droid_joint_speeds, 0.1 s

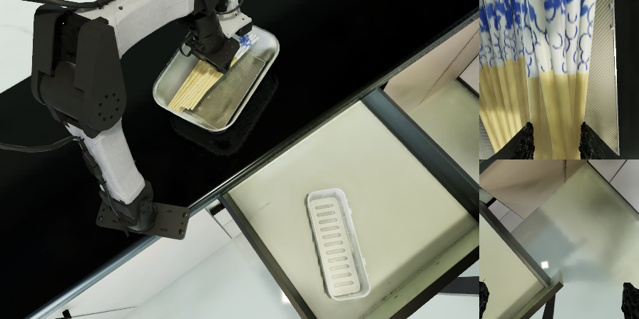R joints -13 76 98 -84 -7 -12, 271 -439 306, 47 1 -88, 1 -100 -1, 94. L joints -17 107 83 -60 1 13, 353 288 85, 10 -5 -99, -51 -86 -1, 32. Camera -89 106 718, 33 14 -93, 18 -98 -9

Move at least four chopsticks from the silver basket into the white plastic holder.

[0.00, 0.00, 0.00, 0.00, 0.00, 0.00, 0.00, -0.15, -0.07, 0.13, -0.20, 0.01, 0.12, 0.69]
